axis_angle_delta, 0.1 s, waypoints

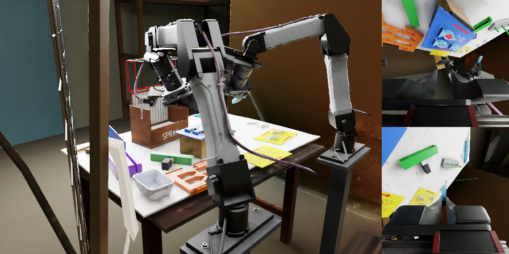R 349 -163 175, 60 -34 -72, 61 -38 69, 11. L 329 77 187, -12 -47 -87, 63 -72 30, 36. Camera -345 777 427, 68 -67 -31, -71 -71 -1

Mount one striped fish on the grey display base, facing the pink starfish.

right position: 5.0 -4.9 0.0; rotation: 0.57 -0.23 -0.78 42.5; gripper: 0.0
left position: -1.6 -2.4 0.4; rotation: -0.18 -0.51 -0.84 19.1; gripper: 3.6
